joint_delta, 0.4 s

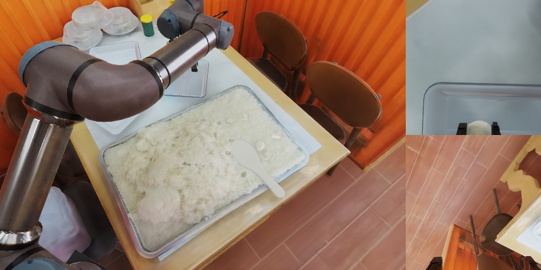R joints 46 -126 109 -95 -71 -42, 377 -365 428, 48 -1 -88, -3 100 -3, 88. L joints 87 -36 49 -103 -91 -114, 832 394 60, 0 0 -100, -93 -37 0, 29. Camera 128 13 795, 48 24 -84, 44 -90 0

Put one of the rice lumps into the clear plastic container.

L500509504489499499501
